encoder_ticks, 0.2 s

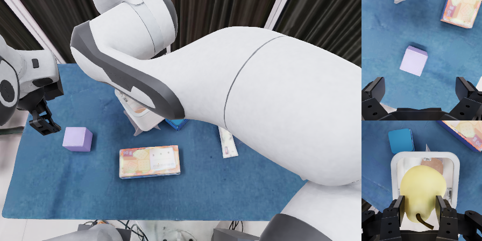R joints 26 16 17 -100 -5 115 133, 481 163 281, 0 0 -100, -71 70 0, 38. L joints 21 -37 -2 -152 -2 115 38, 328 355 302, 0 0 -100, -90 -44 0, 85. Camera 123 14 864, 36 3 -93, 10 -100 0
2341,2226,2241,908,1989,3359,3565,38,2282,1622,2020,315,2028,3355,2485,85

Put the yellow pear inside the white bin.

2337,2222,2243,895,1990,3367,3563,0,2282,1622,2020,315,2028,3355,2485,85
